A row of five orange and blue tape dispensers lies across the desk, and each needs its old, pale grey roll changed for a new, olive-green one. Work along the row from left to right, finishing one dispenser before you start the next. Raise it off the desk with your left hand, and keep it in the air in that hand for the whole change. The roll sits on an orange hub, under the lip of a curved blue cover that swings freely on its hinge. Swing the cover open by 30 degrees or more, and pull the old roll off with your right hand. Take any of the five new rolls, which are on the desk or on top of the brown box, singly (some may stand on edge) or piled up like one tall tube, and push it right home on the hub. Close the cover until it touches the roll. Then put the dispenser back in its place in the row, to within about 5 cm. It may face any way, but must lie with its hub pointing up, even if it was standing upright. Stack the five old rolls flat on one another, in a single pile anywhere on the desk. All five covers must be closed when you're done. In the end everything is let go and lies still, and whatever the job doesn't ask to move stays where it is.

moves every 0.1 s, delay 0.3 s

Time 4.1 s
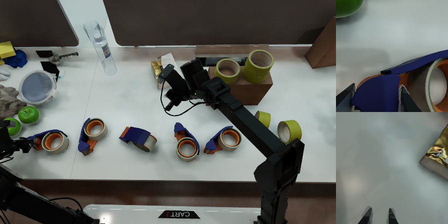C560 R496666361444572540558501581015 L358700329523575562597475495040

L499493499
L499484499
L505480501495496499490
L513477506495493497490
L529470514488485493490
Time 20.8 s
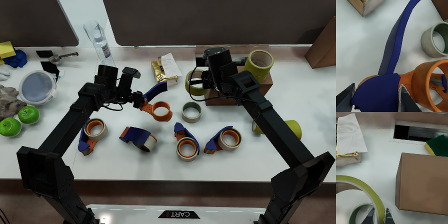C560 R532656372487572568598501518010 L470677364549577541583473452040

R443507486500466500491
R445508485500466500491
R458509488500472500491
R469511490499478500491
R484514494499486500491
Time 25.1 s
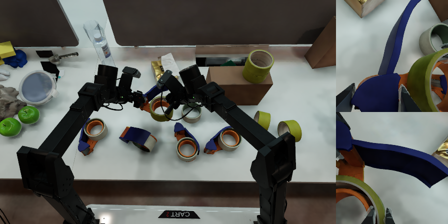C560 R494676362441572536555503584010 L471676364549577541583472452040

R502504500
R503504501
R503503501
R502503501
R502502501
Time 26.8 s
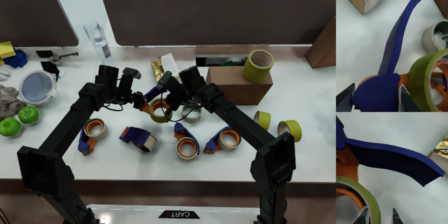C560 R495677363442572538556501583023 L470677363548578540584474452040

R499490499
R500480500
R501476497500496501500
R502477495501493501500 L499502499
R515479480502484501492 L486500496501498503490
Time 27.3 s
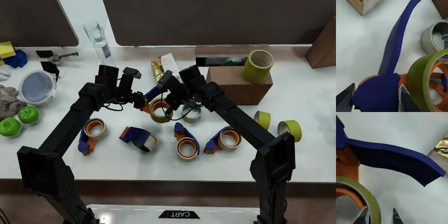C560 R495675363443574536555502583023 L471676364549577541583473451040

R527476468502478501492 L474497493504497505490
R535473458503473502495 L452494491509495509490
R536474453504471502500 L438492490512494512490
R528482460503476501500 L430490489514493514490
R519487470502482501500 L430490488515493514490
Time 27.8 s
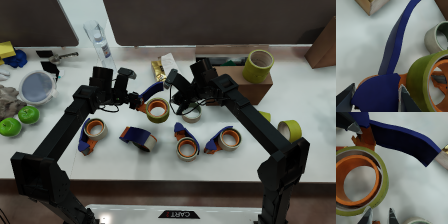C560 R503667355436573523538504592016 L465675362546576545585476453040

R508492483502489501500 L430490488515494514490
R502494492502495502500 L430489489515494514490
R499494498502498502500 L431488488515494513490
R498494499502499502500 L433487488515495512490
R498494500502499502500 L434486488514496512490
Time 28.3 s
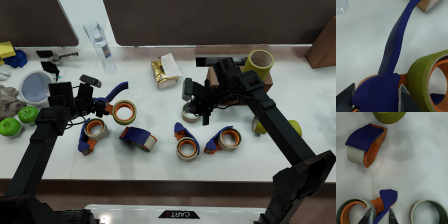C560 R514661341432573505512503599016 L428668355523569568593505464040

R498494500502499502500 L435485488514496511490
R499495500 L447486489512497509490
R499496500 L458488491511498506490
L476491495507501503490
L487494498504501501490
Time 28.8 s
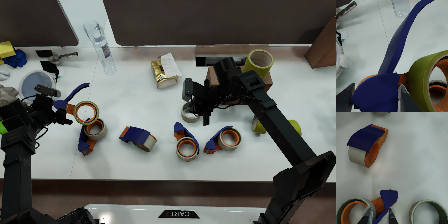C560 R514660341431572506511502599016 L396661348504554584594527478040

L492499498501502499490
L489501497500501497490
L479516491495498492490
L471530486490497487490
L463546481485496484490
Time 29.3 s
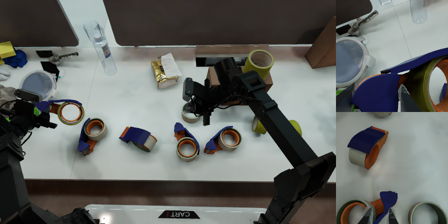C560 R514660341430572506511502599016 L388657345504548588593530480040

L462555478482496482490
L464559477481496481490
L466560477481496480490
L471555479482497481490
L475551480484497482490
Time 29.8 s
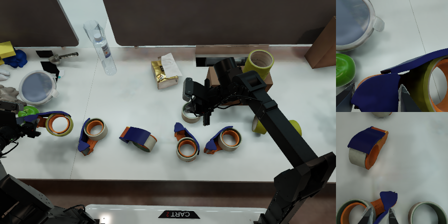C560 R514660341430572506511502599016 L369676337509564576599503485040

L486538485488498488490
L495528489492499492490
L502520495496501495490
L504518497498501496490
L505513497498501497490
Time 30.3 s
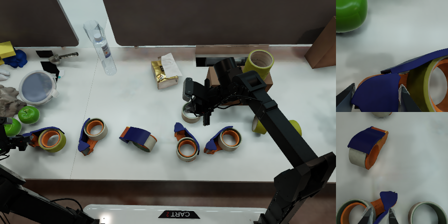C560 R514660341430572506511502599016 L357695330520575563598480493040

L506509497498500497490
L506507497498500497490
L506507497498500497490
L506506497498501497490
L506506497498501497490
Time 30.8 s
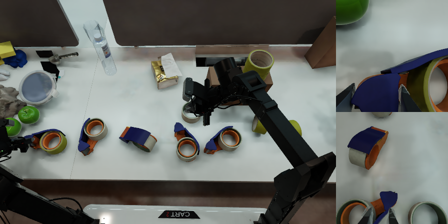C560 R514660341430572506511502599016 L357699330520575563598480493040

L505505497498501497490
L503504498
L502502499
L501502499
hold
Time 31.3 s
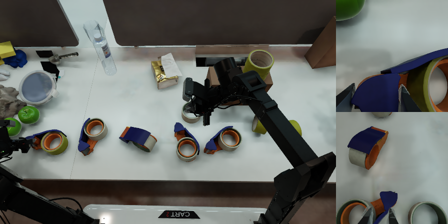C560 R514660341430572506511502599016 L358700329522575562597477493040

hold
hold
L500501499500500500519
L500501499500500500519
L500501499500500500516
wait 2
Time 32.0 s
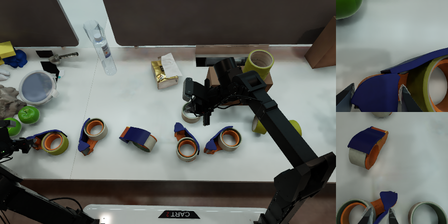C560 R514660341430572506511502599016 L358700329523575562597477493048

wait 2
L497492494
L495485489
L496481489499498500500
L498480493499497501500
L506481496498492500500
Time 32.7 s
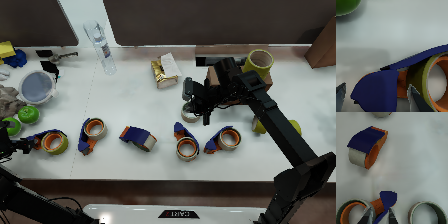C560 R514660341430572506511502599016 L358699328523575561597476493058

L513484496496486499500
L527487496494479497500
L537490496492473495500
L543491495492469494500
L545493494492467495500
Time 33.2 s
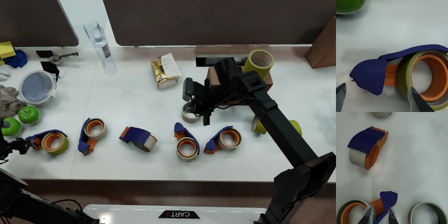C560 R514660341430572506511502599016 L363691324515578561596475508058

L546495493492467494500
L546497493492466494500
L546498492492466494500
L547498491492465494500
L546499490492465494500
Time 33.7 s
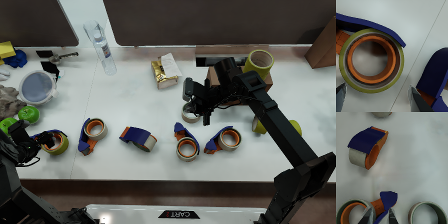C560 R514660341430572506511502599016 L389688321497585552580471552058

L545500489492466494500
L532500491494472496500
L520499493496478498500
L506497497499487501500
L499498498500493502500
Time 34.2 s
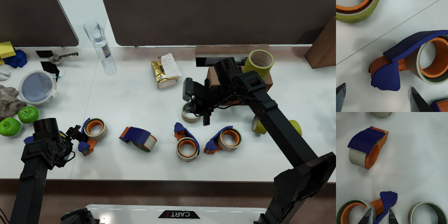C560 R514660341430572506511502599016 L411688319487592538550473582058

L495498500500496503500
L495498500500498503500
L495498500500498503500
L496498500500498503500
L497498500
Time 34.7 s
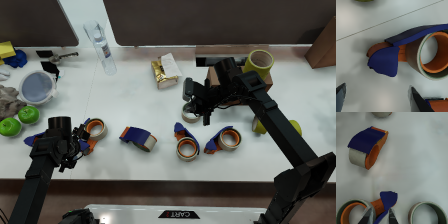C560 R514660341430572506511502599016 L416688318484593533538475589058

L498499500
hold
hold
hold
L500508503
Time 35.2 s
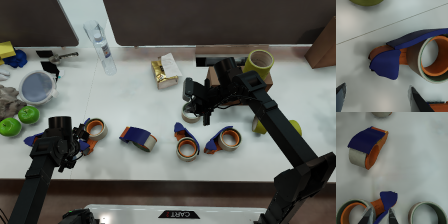C560 R514660341430572506511502599016 L415688317482593533537476589058

L500516507501499501500
L500522509
L499521510503499501500
L498519509
L497516509
L497514508
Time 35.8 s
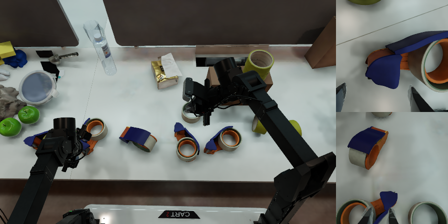C560 R514660341430572506511502599016 L415694319480592533537476590058

L497513506
L498508504
L499504502
L500501501500501500460
L501502500500501500460
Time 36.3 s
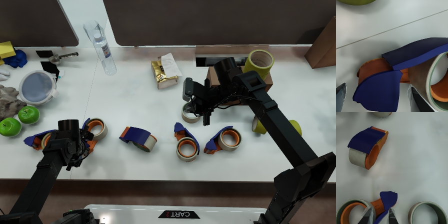C560 R514660341430572506511502599016 L413700322480592534536474590058

L501502500500501500460
L501501500500501500460
L501501500500501500460
L501501500500501500460
L501492500
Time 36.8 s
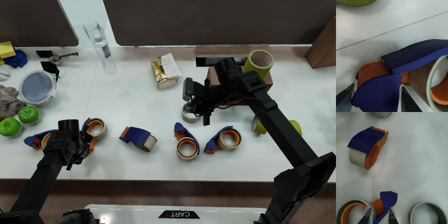C560 R514660341430572506511502599016 L413701323479592535535474590041

L501483499
L507476498498499495490
L513473500498497490490
L528463497494495481490
L539454493490494474490
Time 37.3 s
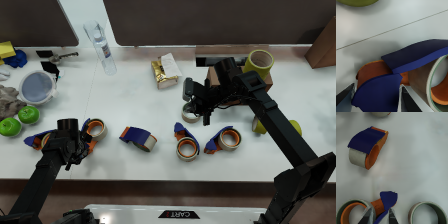C560 R514660341430572506511502599016 L413698322480592533536476590041

L546447491488495470490
L550446488487496468490
L548450489489500471490
L545453491491503473490
L536463495495508480490
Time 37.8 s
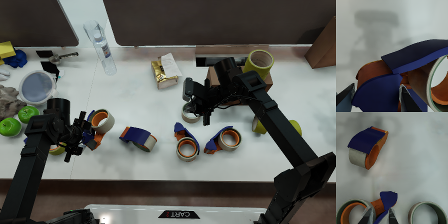C560 R514660341430572506511502599016 L427677322509597522523477594041

L529470497499510485490
L529480500505518491490
L532486503510524495490
L541495503514529501490
L546502503518532505490
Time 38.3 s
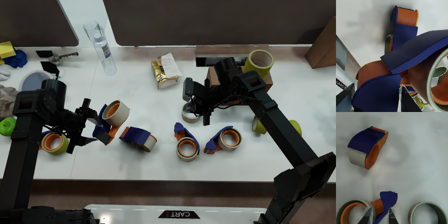C560 R514660341430572506511502599016 L444659321539591511528476593041

L548509502519532509490
L548512503520531510490
L548514503521530512490
L549515503521530512490
L548516504521529512490
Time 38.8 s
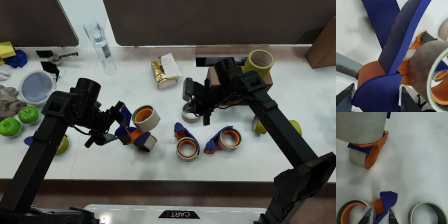C560 R514660341430572506511502599016 L463662321536592512568465564041

L547517505520528513490
R500507490 L537512505516521510490
R500514479 L527507504513515506490
R499516475 L513501504508507503490
R499515478 L505498505504503501490
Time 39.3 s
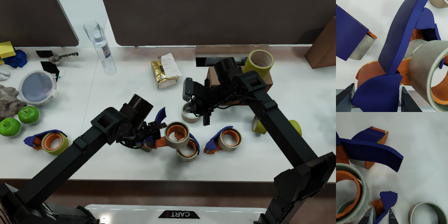C560 R514660340430571506510502599016 L487673320524594524596473509041

R500509489 L502496503
R501504499 L502495503
R502503503 L502494503
R502503502 L502494503
R502503502 L501496502
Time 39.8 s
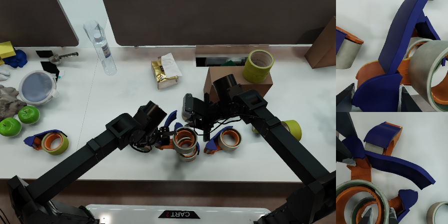C560 R513665330429571505509502600016 L490675320522594527597477500041

R502503502 L501498501
R501503501
R501502501
hold
hold
